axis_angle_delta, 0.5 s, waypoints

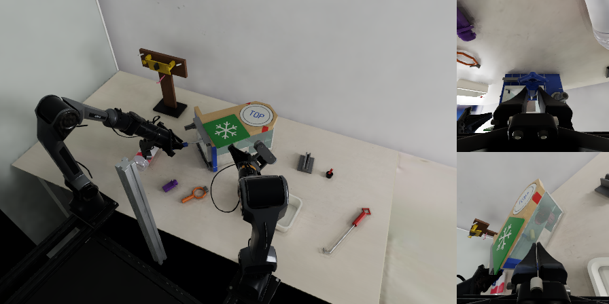R 342 -124 145, 83 38 -41, -2 -72 -70, 0. L 324 135 97, 49 -45 -75, 69 72 2, 17. Camera -352 -370 993, 60 27 -75, 41 -91 0

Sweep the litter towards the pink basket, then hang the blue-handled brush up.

right position: 0.0 0.0 0.0
left position: -5.8 -0.3 0.8; rotation: -0.73 -0.61 -0.30 2.2; gripper: 0.0
